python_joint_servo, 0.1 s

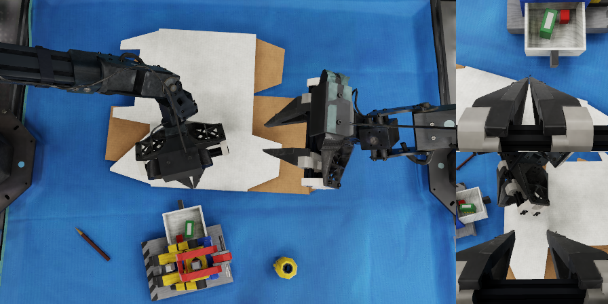R joints 1 -14 42 -26 12 26, 16 -57 203, 8 78 -62, 100 -7 4, 34. L joints 15 18 25 -49 58 121, -35 73 70, -61 -17 -77, -24 97 -2, 0. Camera -129 24 789, 20 -2 -98, 1 -100 2
right.servo_j([0.019, -0.248, 0.735, -0.451, 0.203, 0.460])
right.gripper.move(0.034)
left.servo_j([0.253, 0.315, 0.430, -0.848, 1.007, 2.118])
left.gripper.move(0.000)

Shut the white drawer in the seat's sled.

right.servo_j([-0.063, -0.194, 0.761, -0.543, 0.072, 0.315])
left.servo_j([0.173, 0.357, 0.451, -0.909, 0.937, 2.128])
